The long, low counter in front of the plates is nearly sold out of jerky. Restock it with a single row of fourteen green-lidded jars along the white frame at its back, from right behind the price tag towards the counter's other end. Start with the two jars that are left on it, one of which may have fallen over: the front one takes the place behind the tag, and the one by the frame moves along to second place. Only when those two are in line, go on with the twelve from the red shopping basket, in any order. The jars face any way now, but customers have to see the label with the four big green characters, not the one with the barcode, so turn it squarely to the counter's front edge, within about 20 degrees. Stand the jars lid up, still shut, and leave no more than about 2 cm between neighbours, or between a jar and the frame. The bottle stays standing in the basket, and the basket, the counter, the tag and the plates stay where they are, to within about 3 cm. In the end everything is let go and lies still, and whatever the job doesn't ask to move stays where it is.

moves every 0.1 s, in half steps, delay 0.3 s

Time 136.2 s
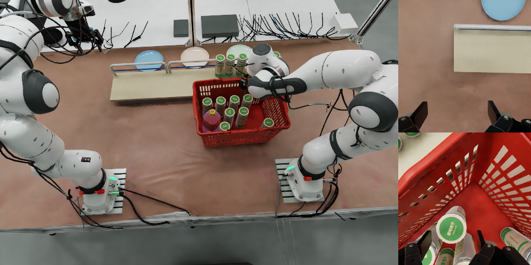C564 R566744423507599510579500439070e625619334 L369693450501600491600500509089e371622339

R497514514
R499508516503506497500
R500504514503506497500
R499500516503506497500
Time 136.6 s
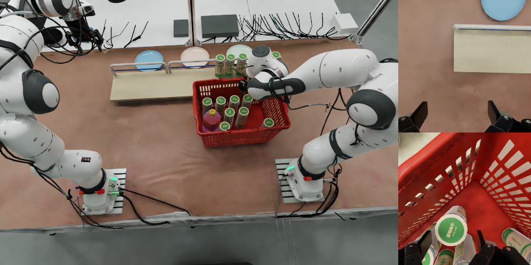C564 R566747422507599510580501440070e625619336 L369693450501600491600500509089e371622339

R499498516501506499500
R499498516501506499500
R497498514
R496498513
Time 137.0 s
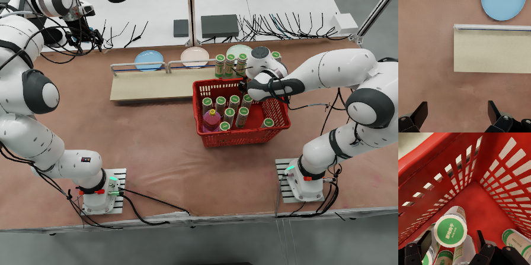C564 R566748422507599510580500440070e624619337 L369693450501600491600500509089e371622339

R494500508
R496500504
hold
hold
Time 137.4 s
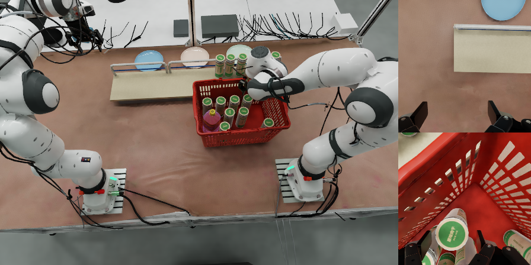C564 R566748424508599511579500438070e624620337 L369693450501600491600500509089e371622339

R503498497
R503498497
R503498497
R503498497
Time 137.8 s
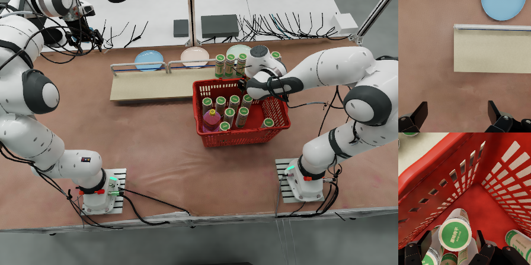C564 R565748425508599510578500438070e624620339 L369693450501600491600500509089e371622339

R503498497
R501496499
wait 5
R499508499501498501506
R497518500501496501506
R497530500501496501506
R497540500
R496546501
R496544501
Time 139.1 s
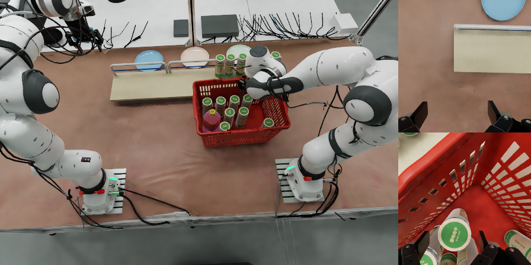C564 R566748424508599510579500439076e624620339 L369693450501600491600500509089e371622339

R496542501
R496538501
R497536503
R499534501
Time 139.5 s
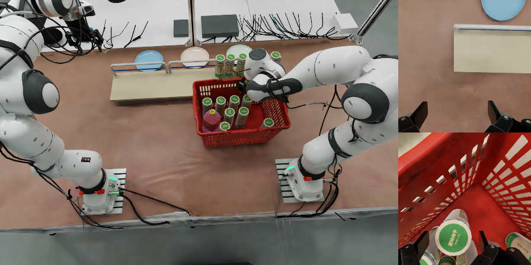C564 R566752424509599510580499440076e623620341 L369693450501600491600500509089e371622339

R497530500
R499526499
R499522499500500503460
R499518499500500503460
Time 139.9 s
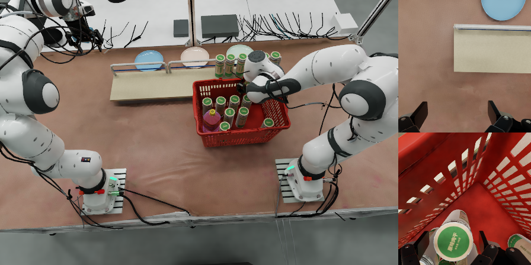C564 R565755425509599510580499440076e622621343 L369693450501600491600500509089e371622339

R499516499501500501460
R497516500501500501460
R499516499500502503460
R499516499500502503460
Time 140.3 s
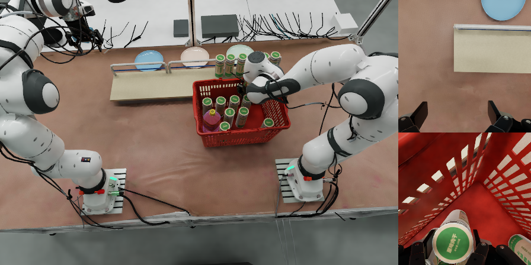C564 R565756424509599510580499440056e622621344 L369693450501600491600500509089e371622339

R499516499500502503460
R499516499
R500516497
R499516496
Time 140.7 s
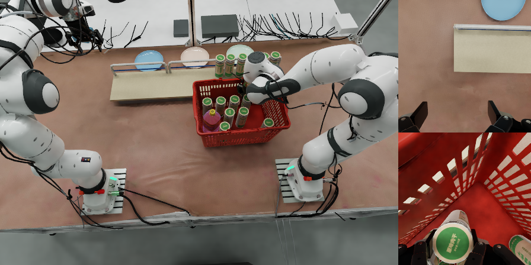C564 R565756425509599511580500439054e622621344 L369693450501600491600500509089e371622339

R499516496
R499516496
R499516496
R499516496
R499516496
R499516496
R499516496
R499516496
R499516496
R499516496
R499516496
R499516496
R499516496
R499516496
R499500496
R499484496
R499450496499494501490
R499416496499490501490
R499368496499476501490
R496328493499464501490
R496354490499470504490
R489346483499462504490
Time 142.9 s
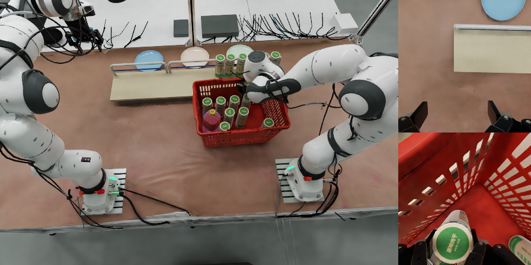C564 R565753425509599511580500441054e623620342 L369693450501600491600500509089e371622339

R482346479497456506490
R468336479494446506490
R455324480493444507490
R460366480493458507490
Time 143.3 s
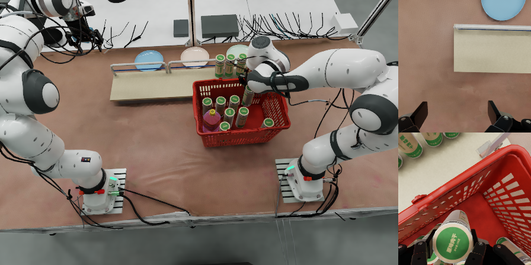C564 R566734427509599514589499454054e626619331 L369693450501600491600500509089e371622339

R448370484493456507490
R435372488493452507490
R412366497490444507490
R394360507490442507490
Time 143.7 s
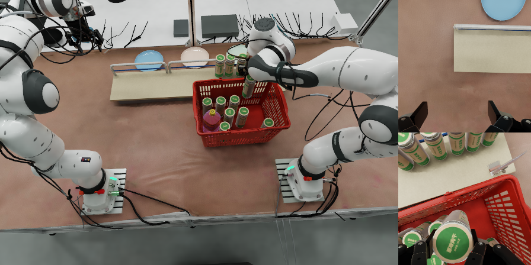C564 R562713426507598516597498475054e629619324 L369693450501600491600500509089e371622339

R388384518489446508490
R388412526487450507490
R392436533486454506490
R414456524487464504490
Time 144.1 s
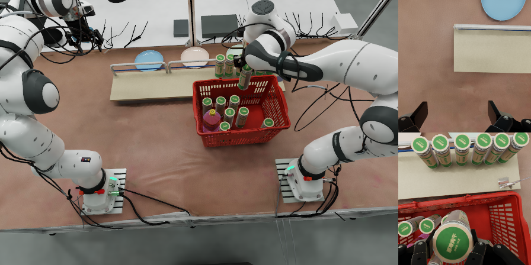C564 R553696427503598519600497498054e629619326 L369693450501600491600500509089e371622339

R414464529489464503490
R412466534490462501490
R408464541493458501490
R426468531493466501490
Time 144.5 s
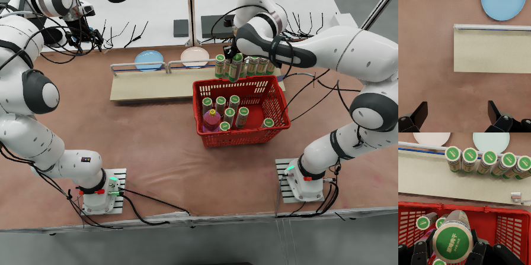C564 R542688432499599517599498514054e625619334 L369693450501600491600500509089e371622339

R426478539494466500490
R426486545496464499490
R419490552496460499490
R429490542496464499490
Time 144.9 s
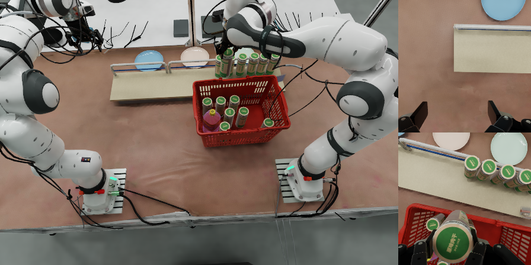C564 R531686438496599514596500528054e620621345 L369693450501600491600500509088e371622339

R430500546496464499490
R433508552497462500490
R432514556497458500490
R443508542497466500490
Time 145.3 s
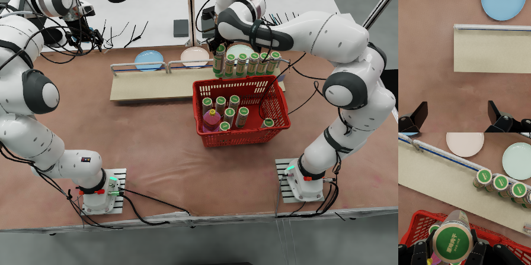C564 R522688446494599513591500542054e613626356 L369693450501600491600500509088e371622339

R445516544497464500490
R449524545497462500490
R447532549499458499490
R453524541499464499490
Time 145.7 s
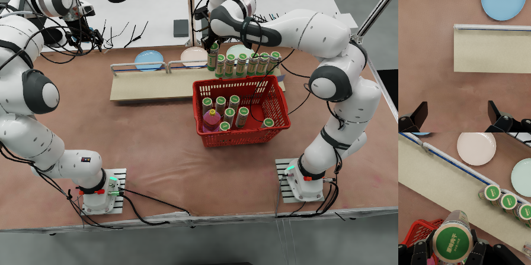C564 R515693455492599512584500555054e607632366 L369693450501600491600500509088e371622339

R456532541499464501490
R460540542499462501490
R463546545499458501490
R467534538500464503490
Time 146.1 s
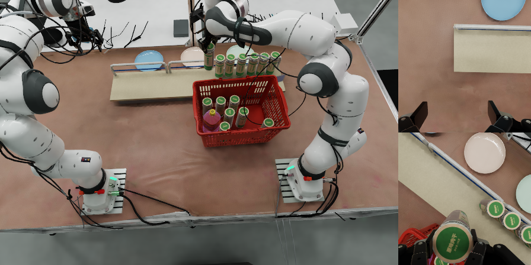C564 R511700463492599510575500566054e603638374 L369693450501600491600500509088e371622339

R474540539500464503490
R480546540500462503490
R484554541500458503490
R484540532500464503490
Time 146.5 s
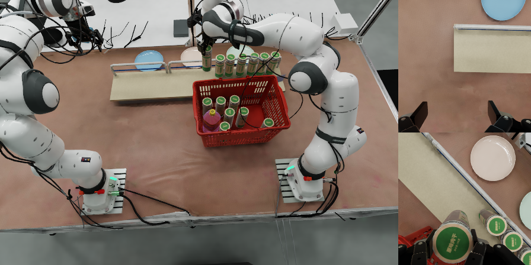C564 R509710469491599508565500576054e599645380 L369693450501600491600500509088e371622339

R487546530500466503490
R491548528500464503490
R496556530500462503490
R494544523500466503490
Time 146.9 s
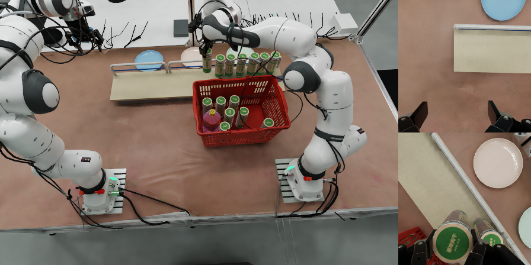C564 R509720476490599506554500584054e598651385 L369693450501600491600500509088e371622339

R497542520500472503490
R494534514501476504490
R494528511501480504490
R494522506500482503490
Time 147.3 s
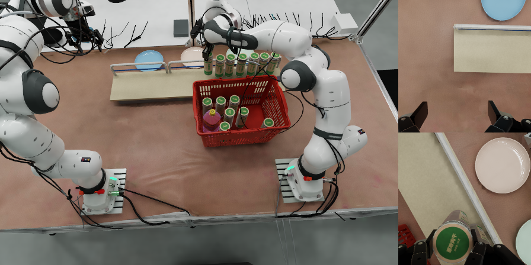C564 R511730480490599505544500590054e598655389 L369693450501600491600500509088e371622339

R496518501500484503490
R493512499501484501490
R492506497501486501490
R492504494500486500490
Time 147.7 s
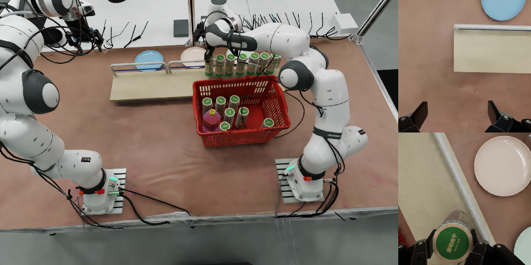C564 R513738484488599504538500592054e598658391 L369693450501600491600500509088e371622339

R492502494499488501490
R493502496500488503490
R492502497500488503490
R492500494501488501490
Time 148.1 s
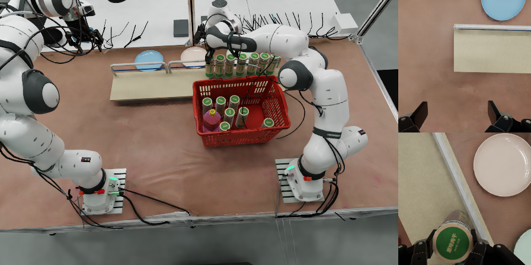C564 R514741485488599504537500593054e599659392 L369693450501600491600500509088e371622339

R492498491500488500490
R490498490500488500490
R490498490500488500490
R490498490500488500490
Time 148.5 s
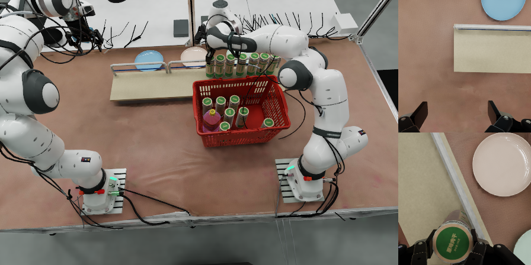C564 R514742486488599504537500593054e599660393 L369693450501600491600500509088e371622339

R490498490500488500490
R490498490500488500490
R490498490499492501490
R490498490
R492498491
R494498494
R497498497
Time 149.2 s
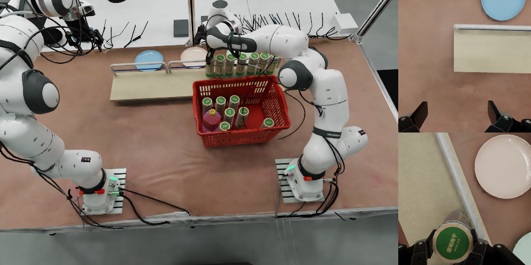C564 R514742485488599504533500594054e599660393 L369693450501600491600500509088e371622339

hold
hold
R499498499500500500517
R499498499500500500517
R499498499500500500517
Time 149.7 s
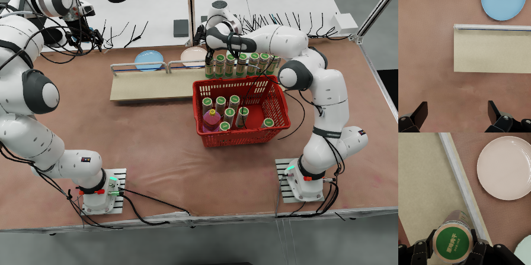C564 R513742485488599504532500595054e599660393 L369693450501600491600500509088e371622339

R499498499500500500514
hold
hold
hold
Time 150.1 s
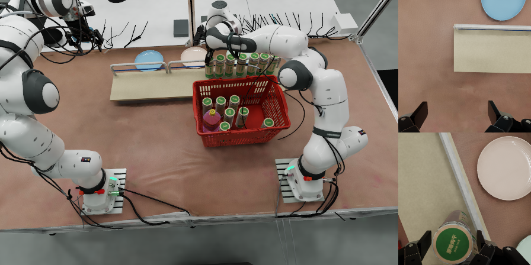C564 R513742485488599504532500595070e599660393 L369693450501600491600500509088e371622339

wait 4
R501472501
R503448500
R509426489499498501500
R516414473
R536410437499492501510
R554410404499488504510
R567430386497488503510
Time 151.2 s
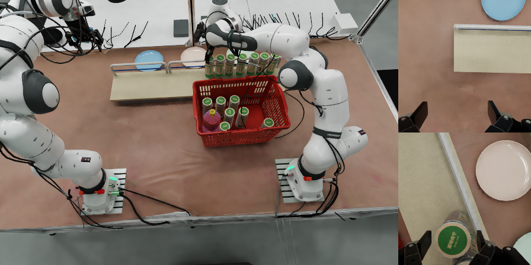C564 R513736485487599504532500595070e599658391 L369693450501600491600500509088e371622339

R577448382499488501500
R580466384500490500500
R564484408501492499500
R560492413503492500500
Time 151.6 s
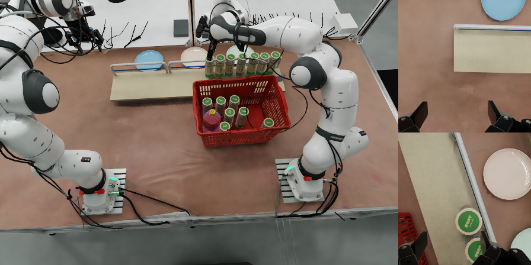C564 R515724478484599503528502596080e604648386 L369693450501600491600500509088e371622339

R556494411503492503500
R558492406501492504500
R554494421501494501500
R557492418503494500500
